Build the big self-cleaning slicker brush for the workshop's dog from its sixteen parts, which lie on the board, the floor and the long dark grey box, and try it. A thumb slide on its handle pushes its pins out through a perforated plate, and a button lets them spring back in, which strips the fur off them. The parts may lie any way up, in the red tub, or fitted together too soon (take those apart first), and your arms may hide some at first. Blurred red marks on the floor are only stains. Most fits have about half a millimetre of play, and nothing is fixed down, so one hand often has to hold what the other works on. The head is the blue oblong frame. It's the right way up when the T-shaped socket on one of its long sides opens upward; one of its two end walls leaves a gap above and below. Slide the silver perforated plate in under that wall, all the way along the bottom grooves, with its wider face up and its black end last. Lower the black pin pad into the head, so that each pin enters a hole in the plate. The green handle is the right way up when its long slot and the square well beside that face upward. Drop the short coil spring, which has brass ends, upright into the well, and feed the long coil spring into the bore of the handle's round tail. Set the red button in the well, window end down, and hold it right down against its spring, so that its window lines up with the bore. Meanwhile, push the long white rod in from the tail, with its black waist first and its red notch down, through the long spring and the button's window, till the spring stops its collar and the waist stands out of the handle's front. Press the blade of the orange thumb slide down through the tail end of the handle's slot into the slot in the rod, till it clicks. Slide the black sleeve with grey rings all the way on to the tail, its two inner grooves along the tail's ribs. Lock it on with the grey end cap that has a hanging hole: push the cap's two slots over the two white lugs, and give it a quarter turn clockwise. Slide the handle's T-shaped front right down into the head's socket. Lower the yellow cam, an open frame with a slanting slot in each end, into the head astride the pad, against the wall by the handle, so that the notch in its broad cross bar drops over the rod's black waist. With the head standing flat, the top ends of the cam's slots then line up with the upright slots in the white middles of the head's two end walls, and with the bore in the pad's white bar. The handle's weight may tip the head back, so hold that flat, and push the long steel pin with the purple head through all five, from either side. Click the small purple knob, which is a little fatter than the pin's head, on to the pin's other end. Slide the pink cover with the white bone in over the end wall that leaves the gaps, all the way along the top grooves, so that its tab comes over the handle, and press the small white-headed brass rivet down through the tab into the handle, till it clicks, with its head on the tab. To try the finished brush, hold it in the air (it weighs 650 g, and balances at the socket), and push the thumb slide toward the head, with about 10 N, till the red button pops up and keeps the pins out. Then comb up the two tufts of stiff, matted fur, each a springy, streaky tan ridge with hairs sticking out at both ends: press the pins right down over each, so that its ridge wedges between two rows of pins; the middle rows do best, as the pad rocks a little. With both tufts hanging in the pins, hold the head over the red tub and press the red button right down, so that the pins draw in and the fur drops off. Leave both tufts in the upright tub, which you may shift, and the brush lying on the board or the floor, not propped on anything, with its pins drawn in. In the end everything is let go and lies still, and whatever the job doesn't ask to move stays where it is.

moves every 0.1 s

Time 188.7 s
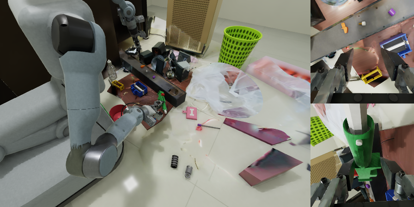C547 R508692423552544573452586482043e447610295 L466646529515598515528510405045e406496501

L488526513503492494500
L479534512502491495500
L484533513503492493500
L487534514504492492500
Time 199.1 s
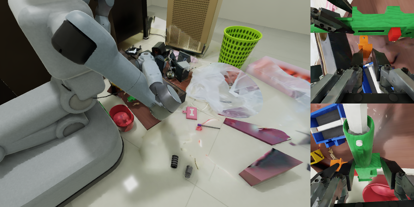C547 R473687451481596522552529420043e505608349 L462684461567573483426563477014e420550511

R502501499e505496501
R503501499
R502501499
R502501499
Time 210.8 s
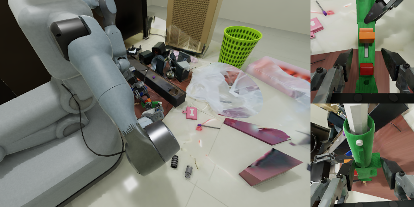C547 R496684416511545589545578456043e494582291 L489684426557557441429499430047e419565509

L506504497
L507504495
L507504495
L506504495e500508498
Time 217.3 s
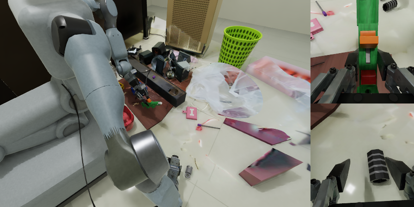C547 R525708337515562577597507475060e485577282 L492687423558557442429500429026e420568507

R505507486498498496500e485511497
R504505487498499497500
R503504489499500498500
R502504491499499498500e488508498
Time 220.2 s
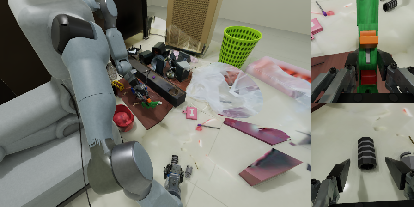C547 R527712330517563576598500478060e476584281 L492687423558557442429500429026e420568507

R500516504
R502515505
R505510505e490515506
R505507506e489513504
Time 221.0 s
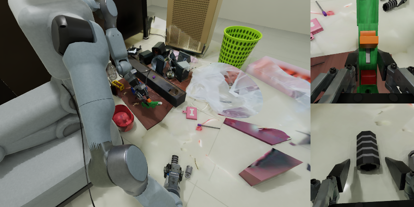C547 R528719334516563576598500479060e471594286 L492687423558557442429500429026e420568507

R502504506e490509503
R505503505
R504502501
R502500501
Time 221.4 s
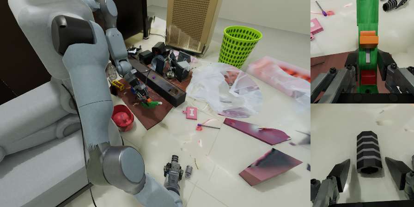C547 R528721336517563576598500478060e469596287 L492687423558557442429500429026e420568507

hold
hold
R501500500499500499460
R501500500499500499460
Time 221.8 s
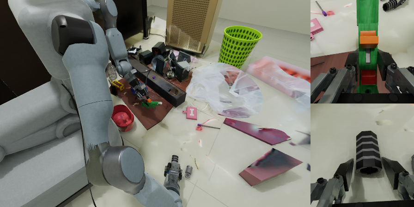C547 R528721336517563575598499478043e469596286 L492687423558557442429500429026e420568507

R501499500500499500460
R501499499500500500464
R503499499500500500464
R501499500500500500464
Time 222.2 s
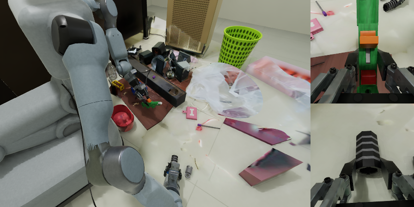C547 R528721336517563575598500479037e469596286 L492687423558557442429500429026e420568507

R503499500
hold
hold
hold
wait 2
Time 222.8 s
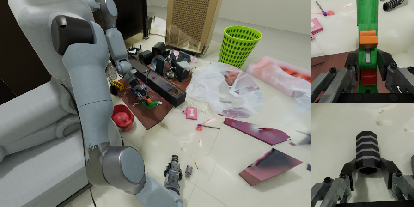C547 R528721336517564575598500478037e469596286 L492687423558557442429500429026e420568507

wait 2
R500492500
R500484500
R497474505500499502490
R494468511500498504490e499468480
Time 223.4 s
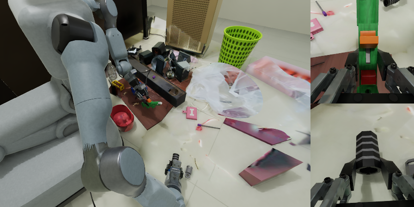C547 R529713336516564575598501478037e470588282 L492687423558557442429500429026e420568507

R494473512500497504490e497476485
R491480520499496507490 L502500505505502498490
R489483527498495511490 L504501510511503495490
R491483528499495509490 L504501509510503495490
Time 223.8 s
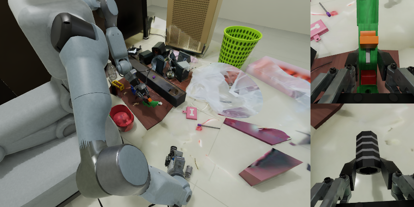C547 R526706345504567574598512483037e473579278 L493687426559560446428510432026e422566507

R491485528498495509490 L502501507510503496490
R488485530498494512490 L503502511513504495490
R492485528499495509490 L503500508510503495490e501497501
R494485528499495508490 L502501509510503495490e499499501
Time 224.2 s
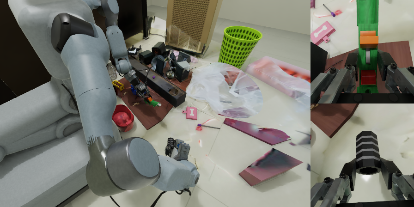C547 R522701355489570571596527489037e479576279 L494687429561564453426526438026e424564506

R489485530498494511490 L503502511512503495490
R494485528499496509490 L504501508510503496490
R494485528499496509490 L504501508510503495490
R490485529498494511490 L504502511512504494490e500501500
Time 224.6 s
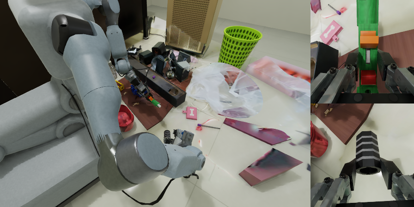C547 R517696366472569567591542495037e484577282 L496687432564566461426541447026e426563505

R494485528499495509490 L502502509510503496490e497502501
R495486529499496509490 L504501509510502495490
R490486531498495511490 L505500509512503494490
R494486529499496509490 L502502508510503496490
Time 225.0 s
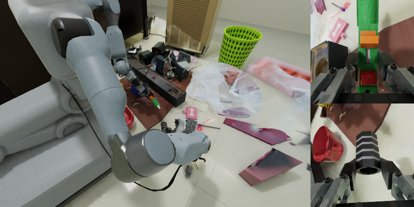C547 R514691377458566562584555499037e488582287 L497688436568567469427554458026e426564504

R495486529499495509490 L502502509510503496490e498504500
R492486530498494511490 L504502512512504494490e497506501
R495487528499496508490 L503501508509502495490
R496490524499497507490 L501501504505501498490
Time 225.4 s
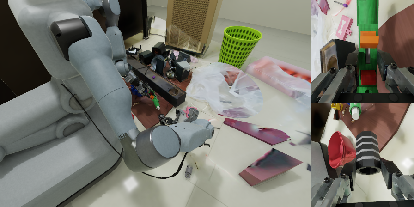C547 R510686387446561558576565503037e492588293 L498688439571566475430564469026e426565504

R494492521498497507490
R496492521499497506490 Le492504504
R497494516499498505490e514501514 Le490505505
R499497511499499503490e514496509
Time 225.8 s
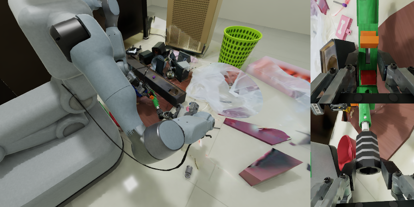C547 R507683395438556554569572504037e496591299 L498688439571566476429564470026e424566505

R499501507
R499502507
R498501508
R497501508e509496506 Le493504503
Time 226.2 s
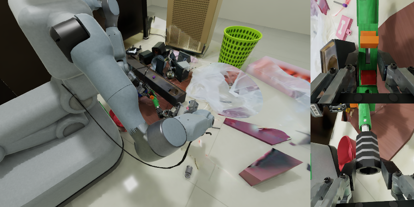C547 R507683398437557554569573503037e498591301 L498688439571566476429564470026e424566505

R497501509500499501490e510495506 Le492504504
R498502506
R500501506
R499501503
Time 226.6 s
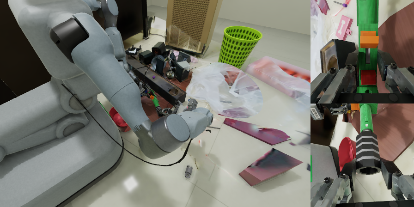C547 R506683400436556553568573504037e500590303 L498688439571566476430564470026e422567506

Re503497501
Re503497501
hold
hold
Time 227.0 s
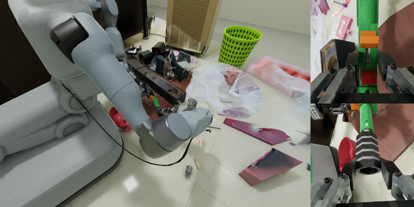C547 R506684400436556552568573504037e501589303 L498688439571566476430564470026e422567506

hold
R501501503
R500501506
R499501508
R499502506
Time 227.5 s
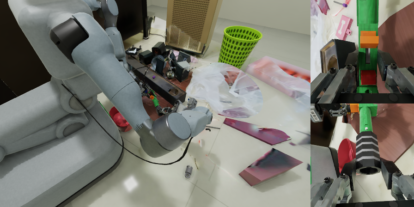C547 R506684403436556553568573504037e501590304 L498688439571566476430564470026e422567506

R499501503e506496503
Re506495502
R500501498
hold
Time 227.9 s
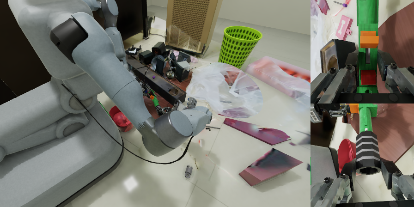C547 R506684403436556553568573504037e503589305 L498688439571566476430564470026e422567506

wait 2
R500501502
R499501504
R498501505
R498501504
R498501504e506496503
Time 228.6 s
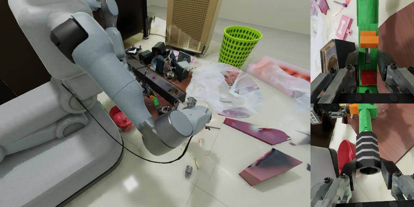C547 R506684404436556553568573504037e503589305 L498688439571566476430564470026e422567506

R498501505e507494504
R499501503
R499500503
R499500503
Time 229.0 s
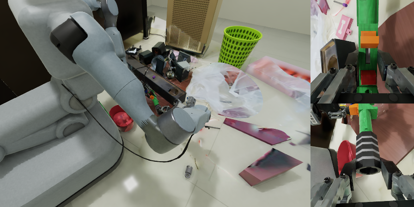C547 R505685405436557552568573504037e505588306 L498688439571566476430564470026e422567506

R499500502
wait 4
R498501507
R497502512
R495503518
R495504522
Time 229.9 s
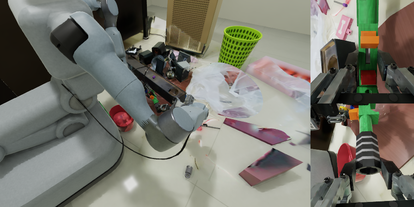C547 R504686411436557552568573504037e505590309 L498688439571566476430564470026e422567506

R497503515
R497502512e506499508
R497503513e507498509
R497503513
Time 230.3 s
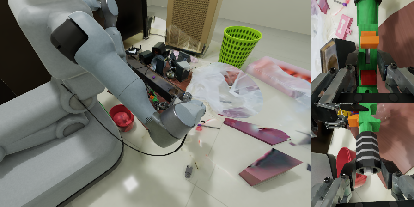C547 R502687416436557552568573504037e506592313 L498689439571566476430564470026e422567506

R497501511
R497501510 L501499497
R498501509 L501499498
R498501510e506497507 L501499498
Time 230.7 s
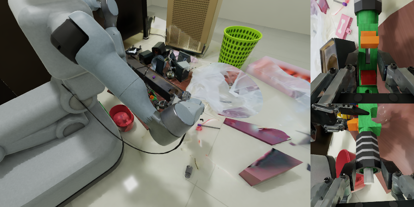C547 R502688419436557552568573504037e507593314 L498689439571567476429564470026e422567506

R498500508e507495506
R499500506
R499501507
R498500506
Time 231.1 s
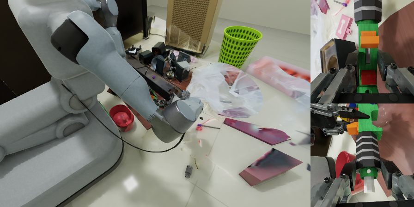C547 R501688422436557552568573504037e508592317 L498688439571566476430564470026e422567506

R499500504
hold
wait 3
R500499501500500500520
R500499501500500500520
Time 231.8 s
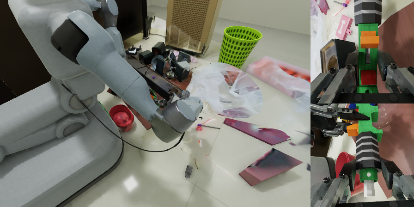C547 R501688423436556552568573504045e508593317 L498688438571566476430564470026e422567506

R500499501501500500517
R500500499500500500505 L500501503
L500501503
L499501503
L499501502
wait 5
R504498485
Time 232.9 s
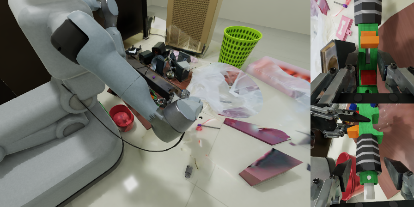C547 R501688422436556553568573504055e508592316 L498688438571566475430564470026e422567506

R507495471
R506497477
R505497479
R506495473501500499500
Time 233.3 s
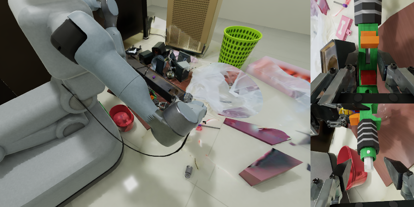C547 R504686412436556553568573504055e508588311 L498688439571566476430564470026e422567506

R508498475
R508503477501503496500
R510507476502505493500e496483481
R513512467500505493500e495481479
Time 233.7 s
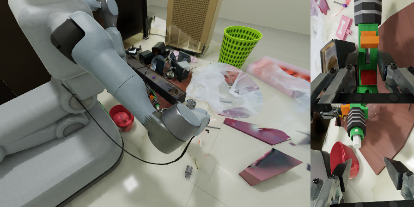C547 R509687401444561557574567501055e506581303 L498688439571566476430564470026e422567506

R510511468501504493500
R511511469501505492500
R513511468501506492500
R512511469501506492500
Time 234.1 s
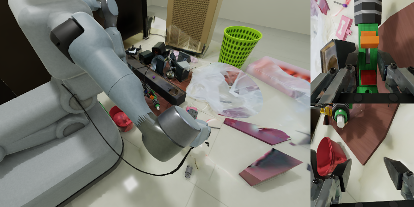C547 R515691389457565562582558496055e504575296 L498688439571566476430564470026e422567506

R512512468501505492500
R512511469501505492500
R514512468501506492500
R514513466500506492500
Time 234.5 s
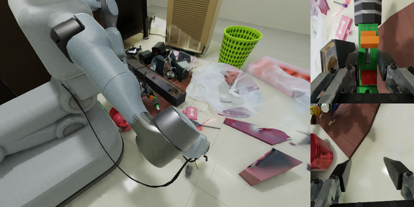C547 R521695376470568567588547491055e501569291 L498688439571566476430564470026e422567506

R513513466500505492500
R512513466501505492500
R513513465500506492500
R513514465500506492500
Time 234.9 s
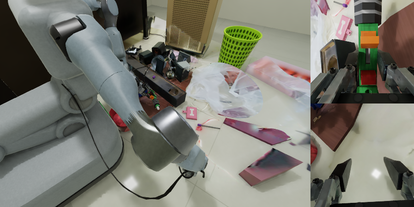C547 R528699364484570570592536484055e499567289 L498688439571566476430564470026e422567506

R513513466500506492500e492502494
R513514465500506492500
R513513467501505492500
R513513467501505492500
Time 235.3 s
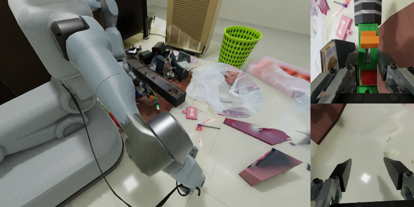C547 R534703350499570572594525478055e497569287 L498688439571566476430564470026e422567506

R514513466500506491500
R513514466500506492500
R512514467501506492500
R513513466501506492500
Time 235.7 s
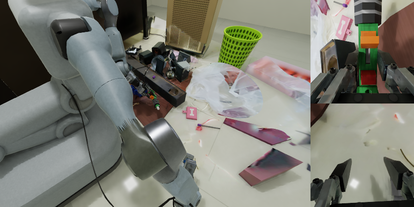C547 R540707338514567573594513470055e493573286 L498688439571566476430564470026e422567506

R512512468500505493500e482520497
R508508479499503495500e484515496
R508506483500504495500
R509505484501503495500
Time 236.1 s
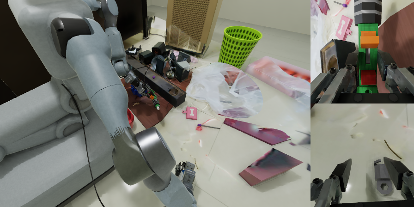C547 R543709330522566572594507466055e489578285 L498688439571566476430564470026e422567506

R506507484500503496500
R506505486500502497500
R505504489501502498500e487512499
R505503491500502497500e486512499
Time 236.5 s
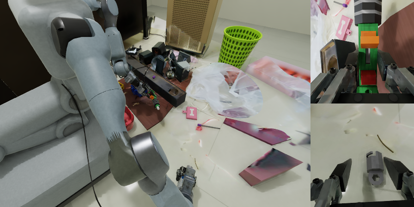C547 R545711325526564572593503463055e485584286 L498688439571566476430564470026e422567506

R505502491500502497500
R504502492
R503503493500502498500
R505502495500502497500
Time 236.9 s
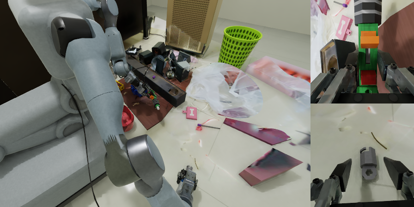C547 R546712322530564571592500461055e483586286 L498688439571566476430564470026e422567506

R501502497e491508500
Re492506500
R502499498
hold
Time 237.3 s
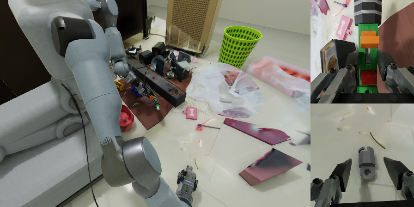C547 R547712321531563571592499461055e480588286 L498688439571566476430564470026e422567506

hold
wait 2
R500509502
R501516503501499501500
R502515505
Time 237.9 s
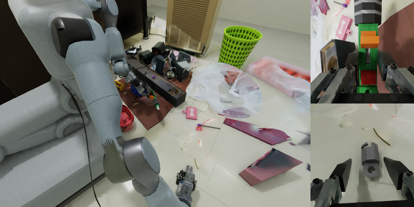C547 R546716322529563572592501462055e480592288 L498688439571566476430564470026e422567506

R508510504
R507507505
R503506507e493511506
R501504505e492509503
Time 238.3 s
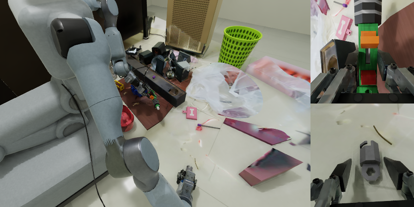C547 R547719324529563572593501462055e479598293 L498688439571566476430564470026e422567506

R506501503
R504503503
R503505507
R502505507
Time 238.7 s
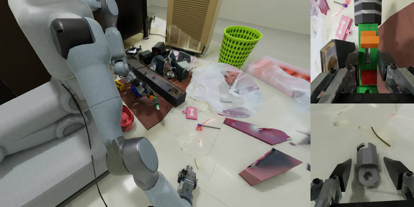C547 R549721325530563572592500461055e478600294 L498688439571566476430564470026e422567506

R501503504
R501501502
hold
hold
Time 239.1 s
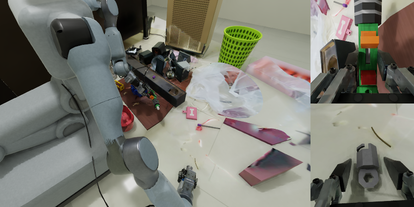C547 R549721326530563572592500461055e478601295 L498688439571566476430564470026e422567506

R500501501500500500460
R499501501500500500460
R499500501500500500460
R499500501500500500468
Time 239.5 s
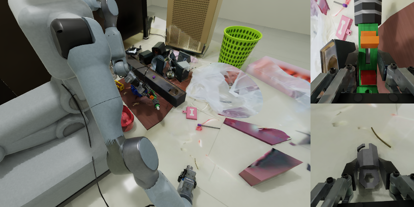C547 R549721326530563572592500461033e478601295 L498688439571566476430564470026e422567506

R499500500500500500468
R499500499500500500468
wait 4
R499491499 L503498499499504493490
R500481500 L506497498498507486490
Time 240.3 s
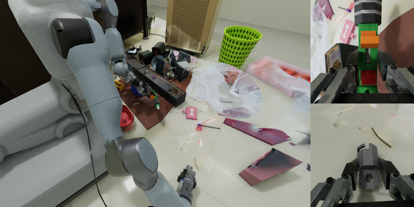C547 R549719325531563571592500461033e478597292 L499686438575560472434570472026e422568506

R496472507500499500490 L503502501498507487490
R488469516500499501490 L502502500498507489490
R484473519e495464475 L503501501499506490490
R479481525500498502490e494472482 L503501501499505491490
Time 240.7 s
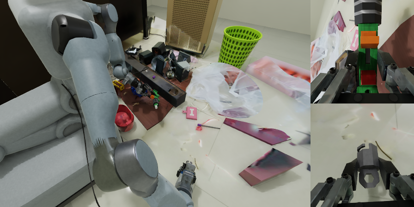C547 R546709329530564570592500461033e478582282 L500685437581546463444579476026e420574505

R479484528499499502490 L503500499499505491490
R477484532499498503490 L504500498499506490490
R482489523 L502501499500504494490e494513498
R482490522500499502490e498486494 L502502500500503494490e493513498
